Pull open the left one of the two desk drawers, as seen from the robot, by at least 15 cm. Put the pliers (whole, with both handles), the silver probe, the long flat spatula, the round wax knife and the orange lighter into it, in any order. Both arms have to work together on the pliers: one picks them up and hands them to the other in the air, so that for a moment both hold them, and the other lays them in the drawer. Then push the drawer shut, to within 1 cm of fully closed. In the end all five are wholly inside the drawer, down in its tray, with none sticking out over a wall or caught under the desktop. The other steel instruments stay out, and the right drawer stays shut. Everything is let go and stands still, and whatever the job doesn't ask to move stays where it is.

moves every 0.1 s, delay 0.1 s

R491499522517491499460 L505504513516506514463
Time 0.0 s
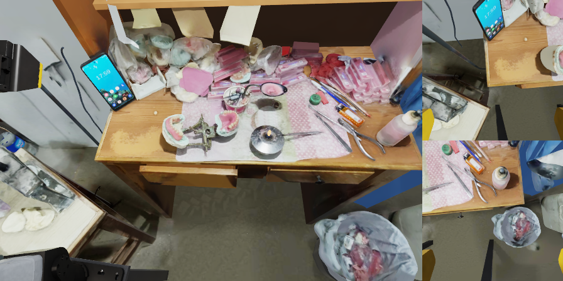C561 R596565293506589545599501485093 L420562317507587549599500487093

R482498544534482499460 L511507526531512527463
R474506543538477498460 L526518519537519530481
R471502537539475496470 L532514513540521528500
R471502530537475494480 L535514508539521522500
R472505526535476494494 L538517504537521519500
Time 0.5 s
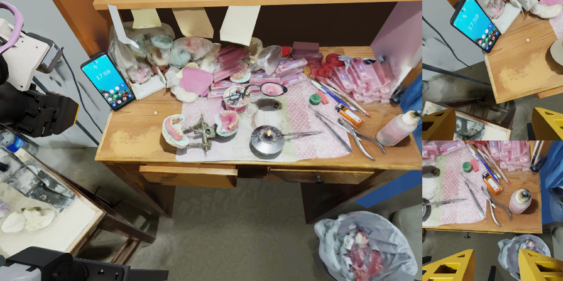C561 R588578301494574567600504504025 L433579314502572569588532464057

R474507524533477493500 L539520502536520515500
R476507524532477493500 L541520499535519512500
R482508525530479493500 L541521498533517510500
R487510526528480493500 L542520497531516508500
R491509527527481493500 L542523496526515510500
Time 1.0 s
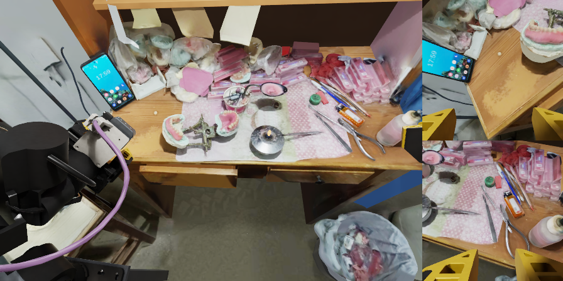C561 R580593305479557579596498527024 L450601307518552584563559450057

R494509528526482492500 L542526496521514513500
R502510530524484492500 L543534493515514521500
R508509531523486492500 L543543489510515527500
R513515530519488493500 L537545490506514529500
R515523527515490494500 L531542494504512528500
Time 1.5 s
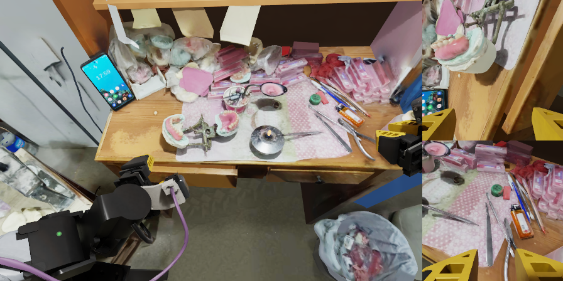C561 R581607314468546583591490541024 L467627298522556580519578440057

R514527522509492496500 L521529507503505521500
R513529518505493498500 L520517518503499514500
R508525511502495499500 L519510525503495507500
R505521508500496501500 L515513526502494507500
R502506508503496500500 L507511518500495505500
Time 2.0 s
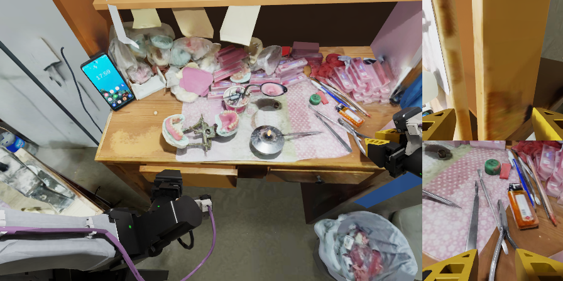C561 R585625317464549579589494545024 L473642300509564576495577436057

R503496508505497499500 L502506509499497502500
R504491508504498499500 L502499504
R504493507502500499500 L502498504
R503494505 L501498503
R502496502 L500498501501500500500
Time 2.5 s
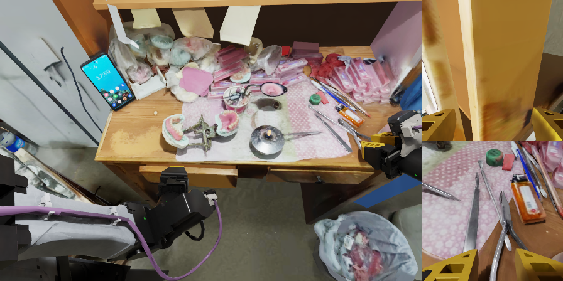C561 R585626318463550578589494546024 L473644301506565576494576435057

R502496502 L500498501
R502496502 L500498501
R502496502 L500498501
R502496502 L500498501
R502496502 L500498501
R502496502 L500498501
R502496502 L500498501
R502496502 L500498501
R502496502 L500498501
R502496502 L500498501
R501497502 L500498501
R500498501
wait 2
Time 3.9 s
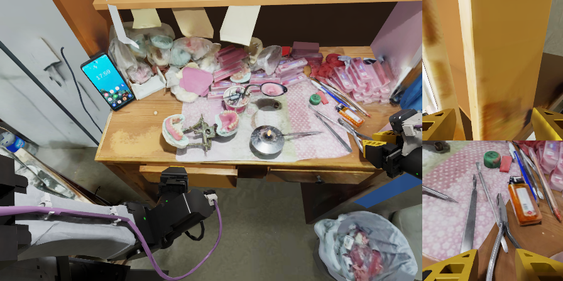C561 R586626318463550579589494545024 L473644302506565576494576436057

hold
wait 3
R500509495497500502500 L505503504500501497500
R500520490494502503500 L510507507500502494500
R500526488492502504500 L509510508499502495500
R498531486490501505500 L505515507498502498500
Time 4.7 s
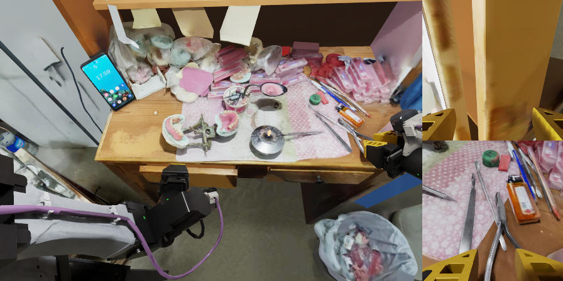C561 R587626318464550579589494545024 L475643304509562578497578438057

R496533486489501505500 L505515505497502499500
R495531486490501505500 L507513506497502498500
R494529486491500505500 L507512506497502498500
R493529486491500505500 L508511507497502498500
R493529487491500505500 L508511507498502498500
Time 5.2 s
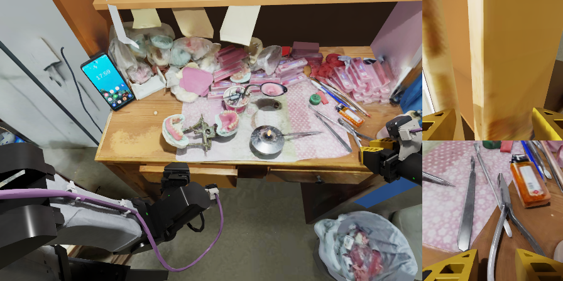C561 R587633316463554575590500544024 L474646306508562578497578438057

R491527487491500504500 L509511507498502498500
R492523488493500504500 L509511507498502498500
R493521489493500503500 L509509509499502497500
R493521488493500503476 L506511509498501498500
R493521488492500503476 L504513508497501499500
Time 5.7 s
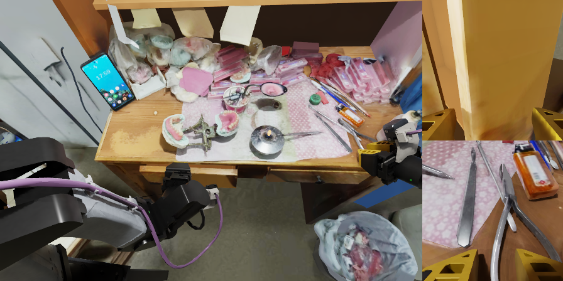C561 R586634316462554575589502545008 L474649307508564576494577436057

R493519489493500503492 L494520496493500504500
R494517491494500503494 L484530485487499509500
R494517491494500503494 L481531475483500510500
R494517491494500503494 L479531465478500511500
R496506494497500501494 L479528457474500511500
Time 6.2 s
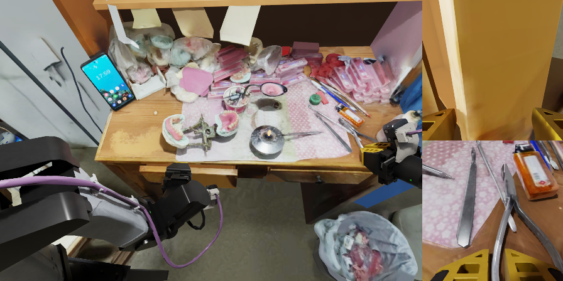C561 R586634316462554575589501545007 L474649307507564576494576436057

R497495496500500500494 L477527449470500511500
R498484498504500498494 L475526438467500512500
R499473500508500496494 L473526432465500512500
R501459504513500494494 L472525425464499512500
R502453507515500493494 L471524419464498511500
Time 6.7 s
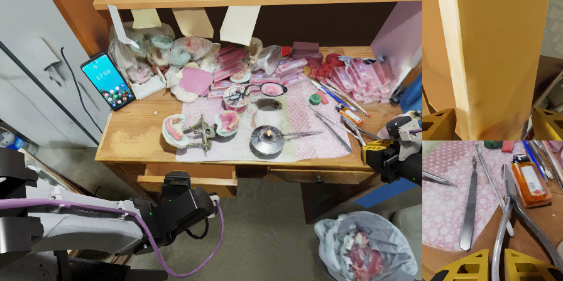C561 R587628317463551578589496545007 L473649296506576564493565424057

R501467504511500495494 L469522411464497511500
R499482502506500497494 L467521405464496511500
R499493500 L473519405465495509500
R498496500 L479517407467493507500
R498497500 L479515416468494508500
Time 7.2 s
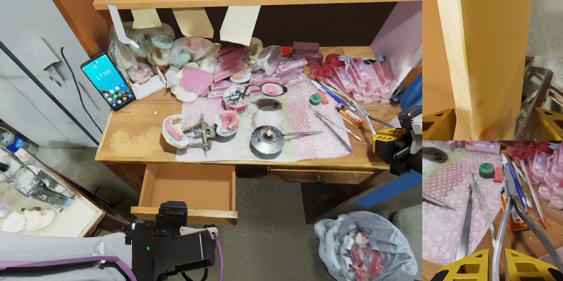C561 R587621318465547581589489544007 L473648273507586550492551414057

R498498500501500500494 L478513424470495509500
R499497500 L481509437474496507500
R499497500 L485506448478496506500
R499497500 L471504464483495513500
R499497500 L456503476488495521500
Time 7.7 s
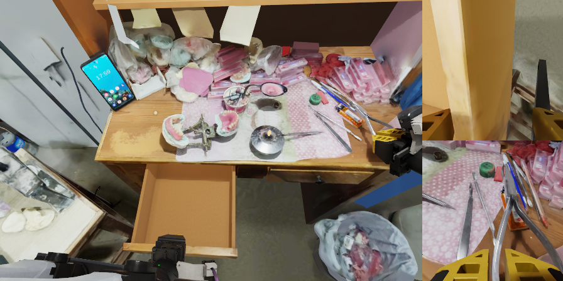C561 R587621318465547581589490544007 L472649256508593535493535407057

R499497500 L459487490489494518500
R499497500 L464471500490493515500
R499497500 L478457515490485506500
R499497500 L493450528490479498500
R499497500 L492457532491463496500
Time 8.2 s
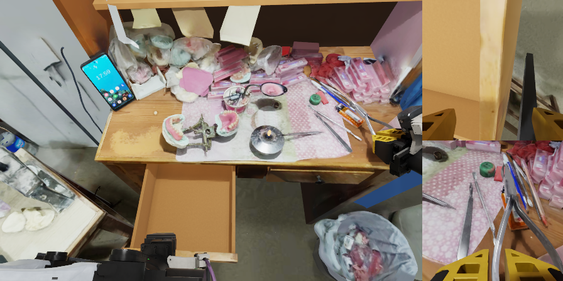C561 R587621318465547581589490544007 L470637261505596528508528404057

R499497500 L486465529489450495500
R499497500 L482476522487443498500
R499497501 L482481519486439498500
R500497501 L485480517486438498500
R501498501 L487482516486437498500
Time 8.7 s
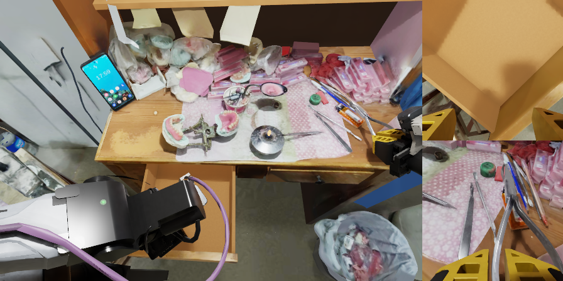C561 R587621318465547581589490544007 L469624278502597525569516430057

R501498501 L488482516486437498500
R500498501 L489481516486437498500
R500498501 L493481522488438495500
R501498501 L497481527490439493500
R501498502 L497489514491456496500
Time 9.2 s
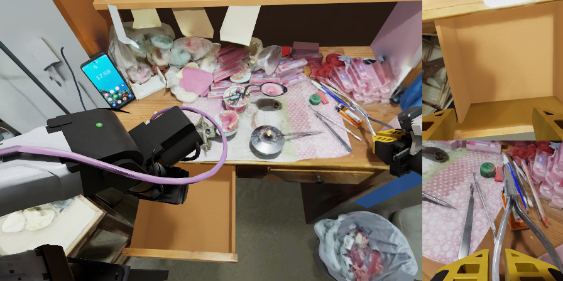C561 R587621318465547581589489544007 L469614294499598519600502497057

R500498502 L497497499491473499500
R500498502 L495504487490487502500
R501498502 L495506485490493503500
R501498501 L496505489492497503500
R501498501 L497505492494499503500
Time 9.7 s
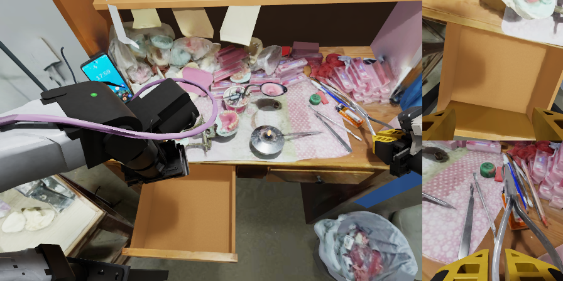C561 R587621318465547581589489544007 L469612297499598519598498518057

R501498502 L497505492494499503500
R501498502 L497505491494499503500
R501498502 L497505492494499503500
R501498501 L497505492494499503500
R501498502 L497505492494499503500
R500498501 L497505492494499503500
R500498501 L497505492494499503500
R500498501 L497505492494499503500
R501498501 L497503493495499502500
R501498501 L499500495497499501500
L500499496
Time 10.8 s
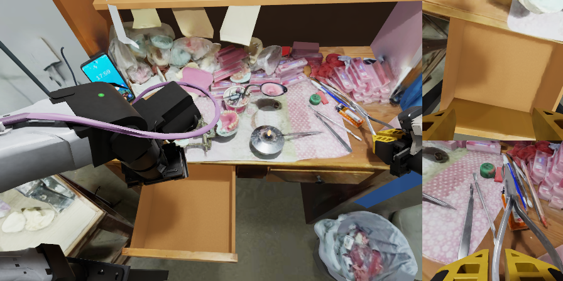C561 R587621318465546582589489544007 L468614296496599516598501518057

L500499496
L500499496
L500499496
L500499497
L500499497
L500499496
L500499497
L500499497
L500499497
R494509486488516497494 L500499497
R487519471477532495494 L500499497
R471514464477535498494 L500499497
R466511465480534502494 L500500497
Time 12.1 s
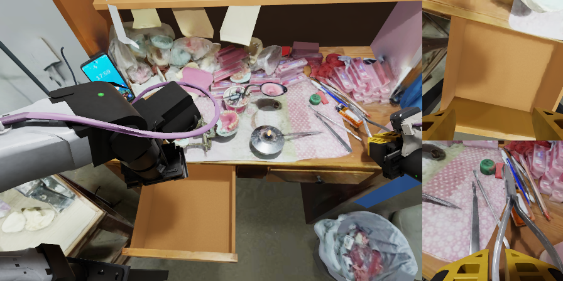C561 R578619314478554581594488533007 L468614295496599515598501519057

R469512467483532504494 L500500498
R469512468486531504494
R467508472489529504494
R467503476493528502494
R468500479496527499494
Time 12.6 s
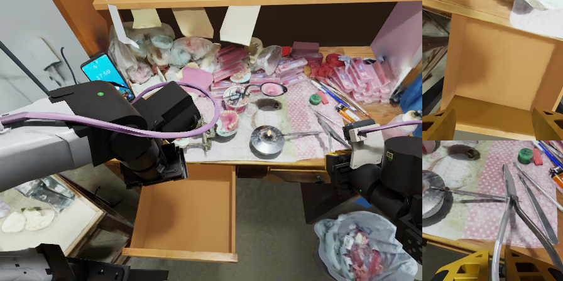C561 R554618303489562577599498515007 L468614295496599514598502519057

R467492484501527497494
R464488487507526495494
R463488486511526492494
R449495482511521496494 L510499509504500496500
R435501480511516501494 L519497519509500491500
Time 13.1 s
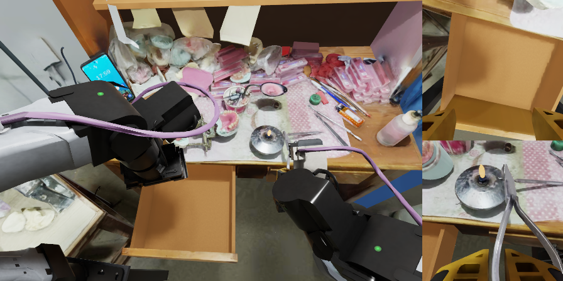C561 R527615295499560580600499502007 L468614295496599514598501519057

R434508478509508501494 L536497521512499487500
R438513477507502498494 L552497520515498484500
R445516478506498493494 L553501512512497486500
R445518479506495490494 L548504507510496488500
R456517483505495489494 L540505510507496492500
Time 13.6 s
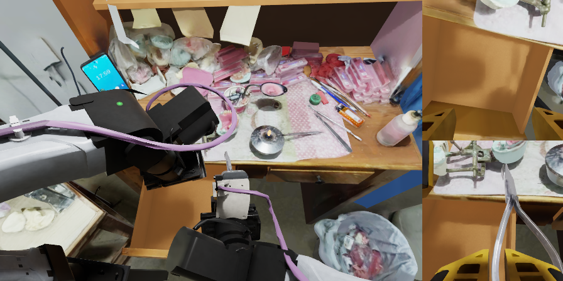C561 R494621284490557582599506508007 L480615295506598520598490519057

R469514488506497489494 L537506513506498496500
R486510495504498491494 L530502514506500496500
R495508500504499492494 L520499512506500496500
R503506502504501492494 L508498507504500497500
R503506502504501492494 L505498503502501498500
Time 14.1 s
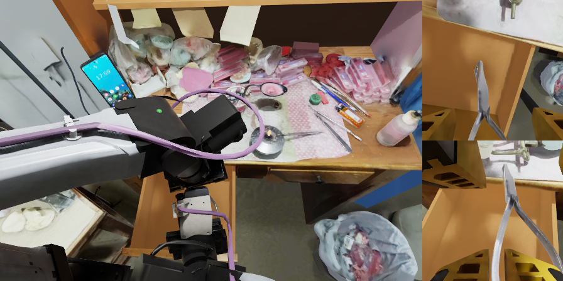C561 R483623280485556581599507514007 L488618296506598520598490520057

R506507503504501491494 L504499503502501498500
R508507504503502491494 L502499504
R508507504503502491494 L503498504502501497500
R508507504503501491494 L503499504502501497500
R508507503503501491494 L503498504502501497500
R507507503503501491494 L503499504502501497500
R507507503504501491494 L503498504502501497500
R508507503504501491494 L504498504502501497500
R508507504504502491494 L504498504502501498500
R508507504504502491494 L504498504503501498500
R508507504504502491494 L503498504503501498500
R508507504504502491494 L503498504503501498500
R508507504504502491494 L503498505503501498500
R508507504504502491494 L503498505503501498500
R508506504504502491494 L502498505503501498500
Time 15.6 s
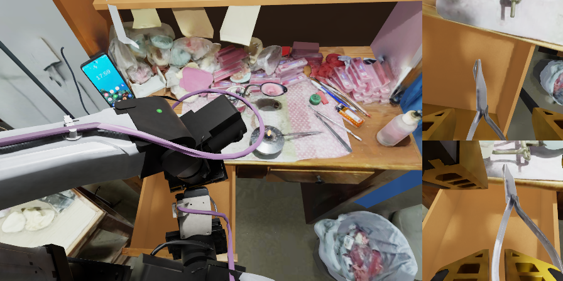C561 R484624280486556581599506514007 L488618296507598520598490519057

R507503503503501492494 L502498505503501498500
R506500502502501494494 L502498505503501498500
R504498502502500496494 L503499505503501498500
R504498502502500496494 L503498505503501498500
R504499502502500496494 L502499504502501498500
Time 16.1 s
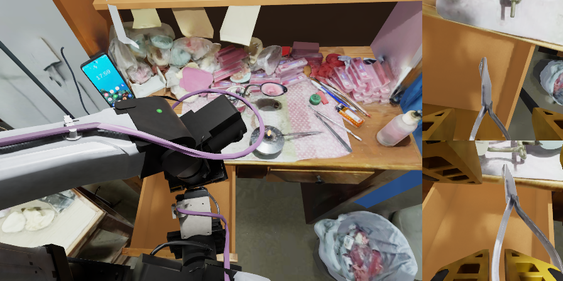C561 R484625281488556582599502513007 L488618296507598520598490519057

R504499502502500497494 L501499504
R504499502502501497494 L502499504
R504499502502501497494 L502499503
R504499502502501497494 L502499503
R504499501502501497494 L502499503
R504499501502501497494 L502499503502501498500
R503499501502501497494 L502499503502501498500
R503499501501501497494 L502499503
R503499501501500497494 L502499503
R503500501501500497494 L503499503
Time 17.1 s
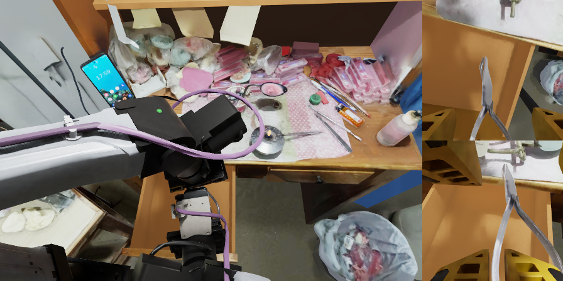C561 R484624281488555582599501513007 L488618296507598520598489519057

R504500501501500497494 L502499502
R504500501501500497494
R504500501501500497494
R504500501501500497494
R504500501501500497494
R504500501
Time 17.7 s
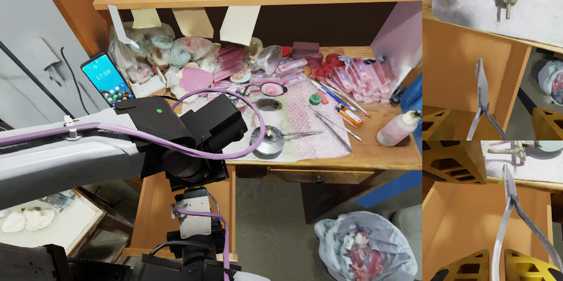C561 R484624281488555582599501514007 L489618296508598521597488519057

R503500501
R503500500
R502500500
hold
hold
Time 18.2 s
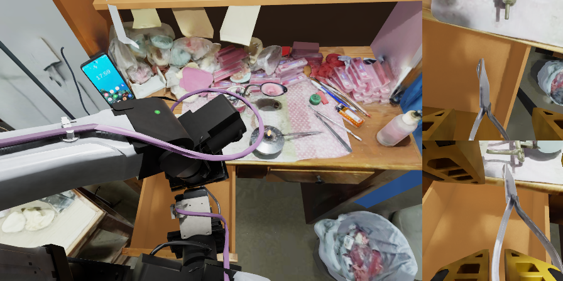C561 R485624281489555583599499514007 L489617296509597521598487518057

hold
L499509503498499503500
R500500500 L499518505496498505500
L499526506495498508500
L499532507494498509500
L499528505494498508500
L501521505496499506500
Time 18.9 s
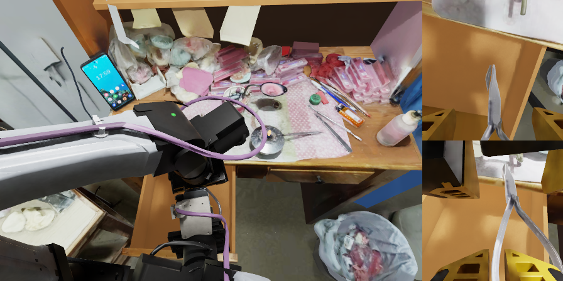C561 R485624281490555583599498513007 L487626296500599516598497520057

L502512505498499503500
L504507505
L503506503499499502500
L501507501498500503500
L501506501
